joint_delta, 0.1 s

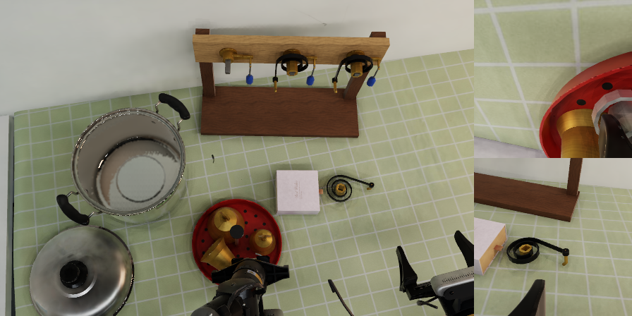R joints 7 -1 1 -6 23 2, 172 -289 153, 94 5 -34, 9 -99 8, 100. L joints -63 97 -46 40 26 90, 203 22 38, 35 -20 -91, 11 98 -18, 20. Camera 95 74 987, 33 -5 -94, -15 -99 0

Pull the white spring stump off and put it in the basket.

L502504509519484479480
